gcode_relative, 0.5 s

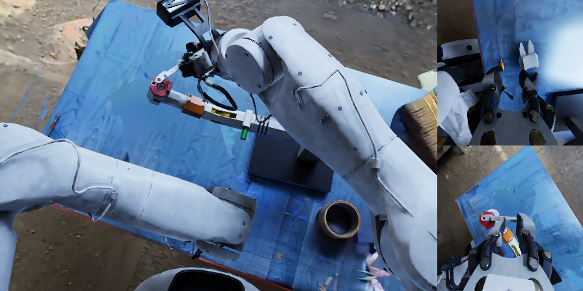R 588 111 253, 32 61 -72, 78 -60 -17, 23. L 309 71 66, 10 37 -92, 99 -16 4, 34. Camera 232 -15 857, 30 5 -95, 17 -98 0

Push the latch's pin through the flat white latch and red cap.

T1 G91 G1 X0.5 Y3.7 Z-6.7 A-0.1 B0.1 C0.0 S0.4
T2 G91 G1 X-17.3 Y-10.2 Z-7.5 A-1.2 B1.7 C3.9 S32.5
